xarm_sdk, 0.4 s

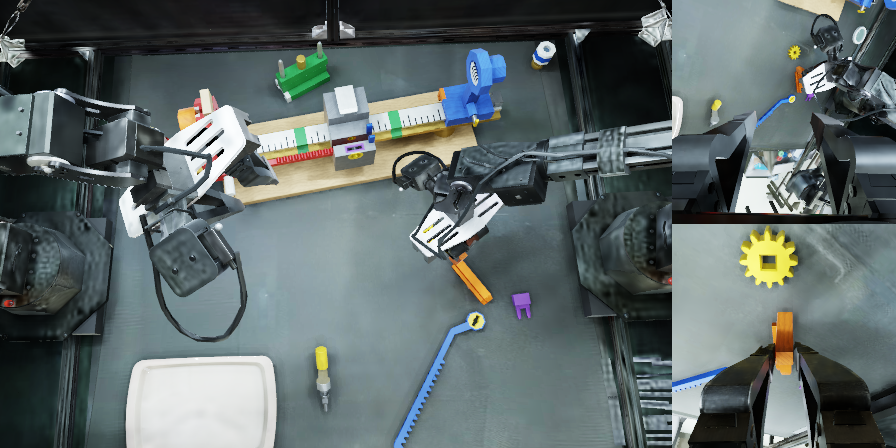R 13 -184 49, -22 -14 -97, 56 -83 -1, 14. L 16 94 351, 5 -51 -86, 38 -78 49, 43. Camera -171 13 885, 27 -1 -96, -3 -100 0
right.set_servo_cartesian([12.9, -184.0, 48.9, -179.6, 14.8, 34.4])
right.set_gripper_position(184)
left.set_servo_cartesian([16.2, 94.0, 350.8, 150.0, 8.8, 20.8])
left.set_gripper_position(568)

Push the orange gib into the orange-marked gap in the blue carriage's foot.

right.set_servo_cartesian([21.8, -179.3, 98.8, -179.2, 14.6, 34.4])
right.set_gripper_position(0)
left.set_servo_cartesian([16.3, 93.9, 350.7, 150.0, 8.8, 20.7])
left.set_gripper_position(575)
